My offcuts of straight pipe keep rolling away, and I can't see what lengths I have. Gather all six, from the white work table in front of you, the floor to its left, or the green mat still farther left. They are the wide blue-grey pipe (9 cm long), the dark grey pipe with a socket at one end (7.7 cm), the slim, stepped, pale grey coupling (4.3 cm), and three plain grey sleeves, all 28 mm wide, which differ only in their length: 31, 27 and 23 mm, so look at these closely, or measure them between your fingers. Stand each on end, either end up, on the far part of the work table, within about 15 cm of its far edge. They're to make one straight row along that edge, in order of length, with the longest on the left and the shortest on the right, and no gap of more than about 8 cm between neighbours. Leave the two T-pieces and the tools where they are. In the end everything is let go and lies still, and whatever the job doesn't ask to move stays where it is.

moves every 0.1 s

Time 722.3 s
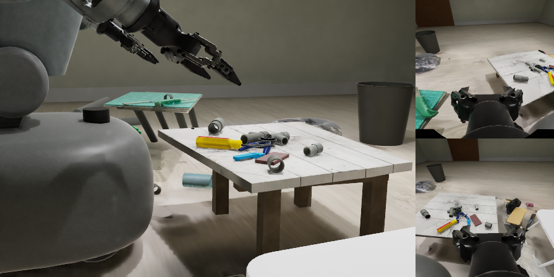C511 R507519469569559541549503413097e365480444 L464519631580559500501499400097e331481580

L499504517504502502460
L498508534509505504460
L497512547520512511466e493482569
L496513550528518516485e492468584
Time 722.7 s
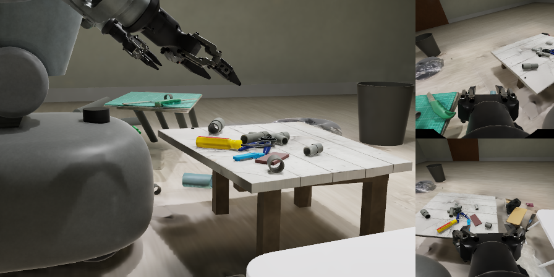C511 R507519469569559541549503413097e365480444 L464523645574567503487519403055e330477598

L495512549530522519495
L495513548529523520500
L496512547528525520500
L495512547526525521500
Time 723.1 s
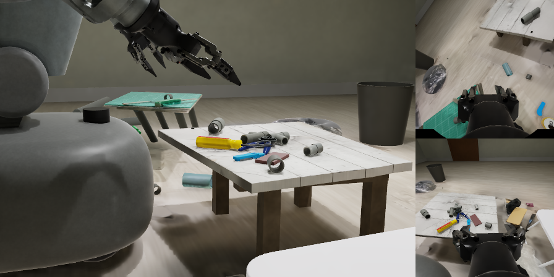C511 R507519469569559541549503413097e365480444 L462527665555582513446547430053e334460629

L494512548526525521500
L495511548527525520500
L494513547526525520500
L495513545526525520500
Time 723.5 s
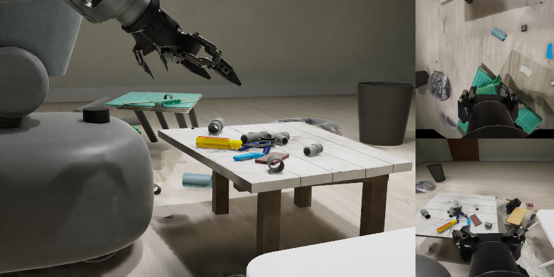C511 R507519469569559541549503413097e365480444 L461531685539587531414546477053e346444649

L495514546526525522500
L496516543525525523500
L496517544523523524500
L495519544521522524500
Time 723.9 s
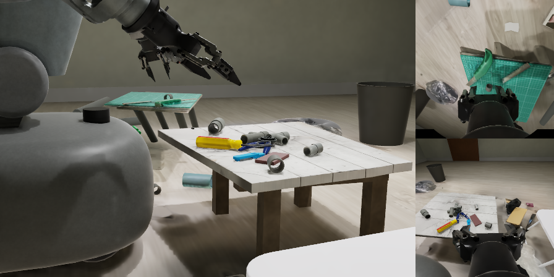C511 R507519469569559541549503413097e365480444 L461537703526582551404516523053e361433660

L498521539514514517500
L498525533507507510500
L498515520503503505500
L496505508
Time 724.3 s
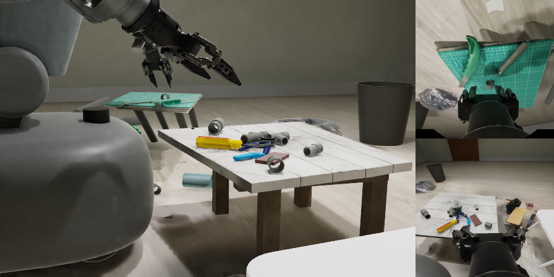C511 R507519469569559541549503413097e365480444 L461543714521580556406501534053e373429665

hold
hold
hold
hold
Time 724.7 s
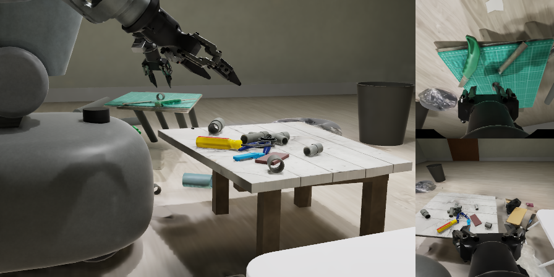C511 R507519469569559541549503413097e365480444 L461544714521580556406501534053e373429666

L494504512500498501500
L489508525500495502500
L488512535500493501500
L489515537501493499500
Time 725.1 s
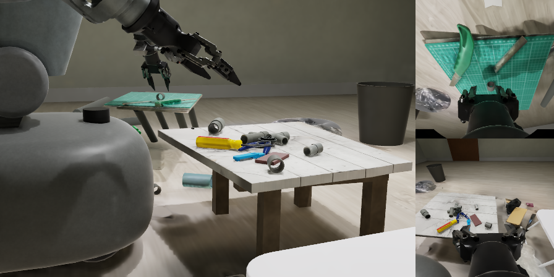C511 R507519469569559541549503413097e365480444 L458548723517581557404500528053e378428667

L492519535502495499500
L495523530
L499518522
L498513516
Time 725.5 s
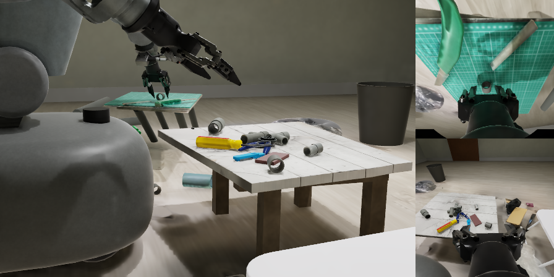C511 R507519469569559541549503413097e365480444 L457556732515580558403501525053e389427669

L499506508500499500468
L499501504500500500468
L500499502500500500478
L500499501500500500494
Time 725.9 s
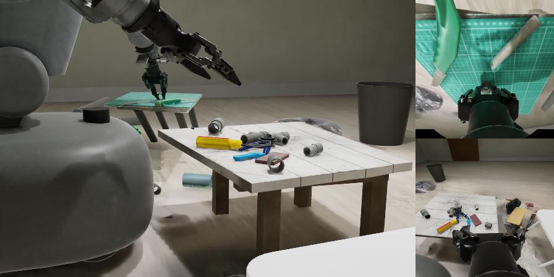C511 R507519469569559541549503413097e365480444 L457557733515580558403500525028e391427669

L500499501500500500494
L500499501500500500494
L500492501501500500504
L500484501
L502479498
L504476498
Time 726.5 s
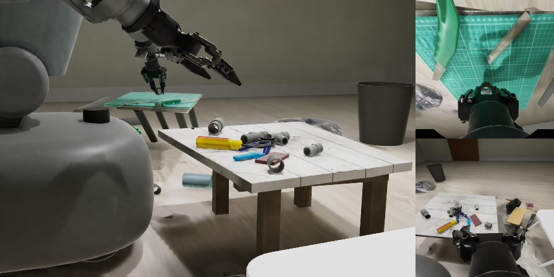C511 R507519469569559541549503413097e365480444 L456550734514580559403499525028e385427668

L504486498
L504495498
L503499498
L502499499
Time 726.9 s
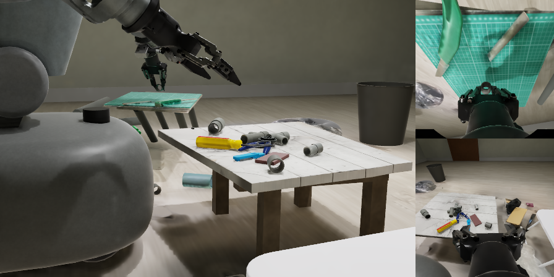C511 R507519469569559541549503413097e365480444 L457548734515580559403500525028e382427668

L502499499
L502499499
hold
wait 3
L505489491
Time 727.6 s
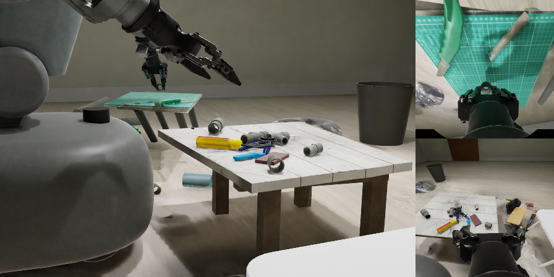C511 R507519469569559541549503413097e365480444 L457547734514580559403499525028e382427668

L510478483
L526481463496499497500
L536488447494498495500
L541495439492498494500
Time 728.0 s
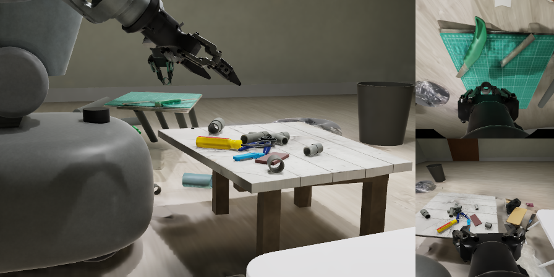C511 R507519469569559541549503413097e365480444 L466541718516582555402505521028e381427667

L540499437489497494500
L538501440488496493500
L538501441487495492500
L537504440486494493500
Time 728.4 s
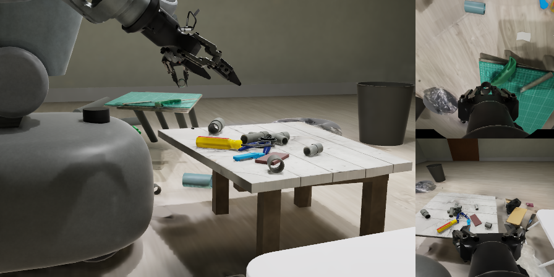C511 R507519469569559541549503413097e365480444 L481542693521589540402518510028e390425669

L536505441487494494500
L536505441487495494500
L535505441486494494500
L535505442486494495500
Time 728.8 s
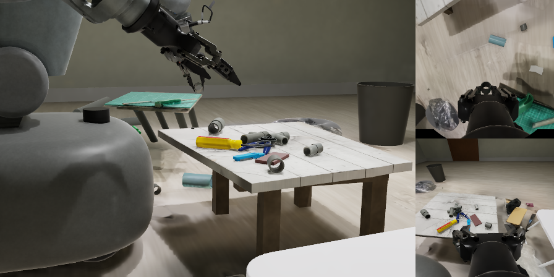C511 R507519469569559541549503413097e365480444 L496543668526594523404527496028e403423669

L536505442486494495500
L535506443486493495500
L534506444486493495500
L535506444486493495500
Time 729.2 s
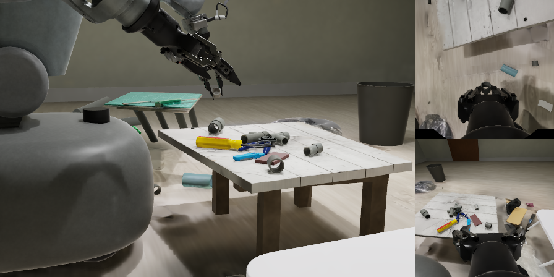C511 R507519469569559541549503413097e365480444 L510545643531595505407532479028e415425668

L535506444486493495500
L535505444486493496500
L535505444485493496500
L536505444485493495500
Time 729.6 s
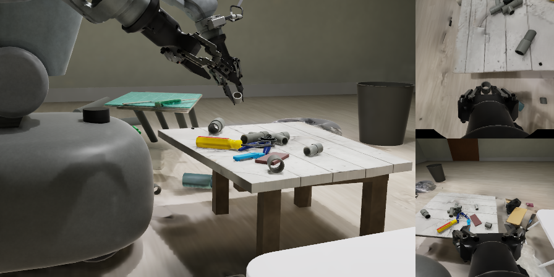C511 R507519469569559541549503413097e365480444 L525546619538592487413531463028e427431664

L535506444485493496500e534509487
L535506443485494496500e537507484
L536505446486494496500
L534507446485493497500
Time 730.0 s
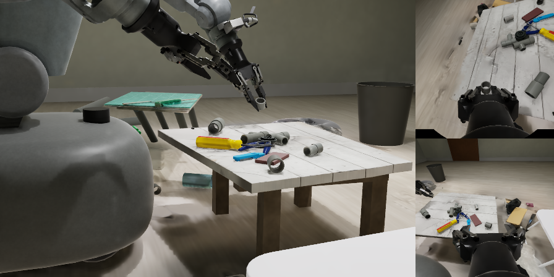C511 R507519469569559541549503413097e365480444 L539548594545584471419526448028e440436658

L535506444484494497500
L536505444484494497500e535513476
L536506445484494497500e537511472
L536507447486495498500
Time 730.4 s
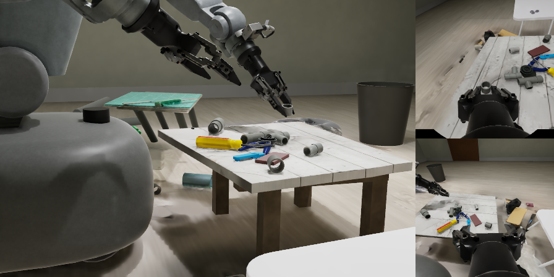C511 R507519469569559541549503413097e365480444 L554548569552573455424515436028e453444648

L535509449485494499500
L536508446486495499500
L537508446488496499500e534516456
L536510448491497499500e536510451
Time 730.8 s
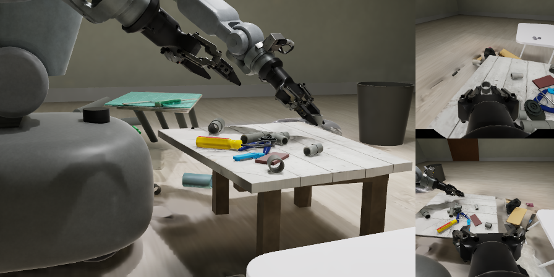C511 R507519469569559541549503413097e365480444 L568550544556562444428502430028e465454633

L533514454496498499500
L525519468
L517523478
L510521493e511504474
